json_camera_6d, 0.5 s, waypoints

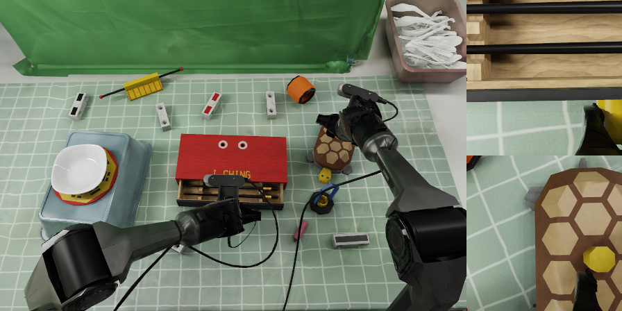R 273 -58 860, 17 6 98, 92 34 -17, 38. L -9 139 849, 2 10 100, 100 4 -3, 16. Camera 848, -2 -45 -89
{"right": {"position": [0.273, -0.058, 0.860], "rotation": [0.348, -0.937, -0.004, 0.923, 0.343, -0.175], "gripper": 0.038}, "left": {"position": [-0.009, 0.139, 0.849], "rotation": [0.040, -0.995, 0.096, 0.999, 0.038, -0.026], "gripper": 0.016}}

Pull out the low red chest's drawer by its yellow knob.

{"right": {"position": [0.273, -0.058, 0.860], "rotation": [0.348, -0.937, -0.004, 0.923, 0.343, -0.175], "gripper": 0.039}, "left": {"position": [-0.010, 0.150, 0.843], "rotation": [0.045, -0.993, 0.112, 0.999, 0.043, -0.026], "gripper": 0.000}}
